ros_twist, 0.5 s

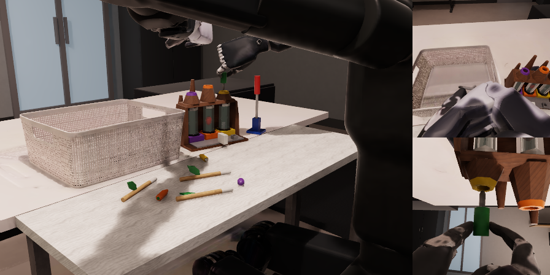R 596 -148 195, 77 -17 -61, 17 98 -5, 17, tips 7 97 169, 8 139 178, -12 101 122, -23 102 122, -37 101 124. L 469 136 304, 84 -7 -53, -9 -100 0, 41, tips 29 103 164, 31 167 168, 30 111 106, 50 114 101, 65 118 97. Camera -250 746 357, 69 -67 -28, -70 -72 0

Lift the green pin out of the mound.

right_twist: {linear: {x: -0.001, y: -0.001, z: -0.013}, angular: {x: 0.00, y: 0.00, z: 0.00}}
right_gripper: {position: 0.000}
right_thumb: {thumb_x: 0.000, thumb_y: 0.000, thumb_z: 0.000}
right_index: {index_x: 0.000, index_y: 0.000, index_z: 0.000}
right_middle: {middle_x: 0.000, middle_y: 0.000, middle_z: 0.000}
right_ring: {ring_x: 0.000, ring_y: 0.000, ring_z: 0.000}
right_little: {little_x: 0.000, little_y: 0.000, little_z: 0.000}
left_twist: {linear: {x: 0.000, y: 0.000, z: 0.000}, angular: {x: 0.00, y: 0.00, z: 0.00}}
left_gripper: {position: 0.045}
left_thumb: {thumb_x: 0.000, thumb_y: 0.000, thumb_z: 0.000}
left_index: {index_x: 0.000, index_y: 0.000, index_z: 0.000}
left_middle: {middle_x: 0.000, middle_y: 0.000, middle_z: 0.000}
left_ring: {ring_x: 0.000, ring_y: 0.000, ring_z: 0.000}
left_little: {little_x: 0.000, little_y: 0.000, little_z: 0.000}
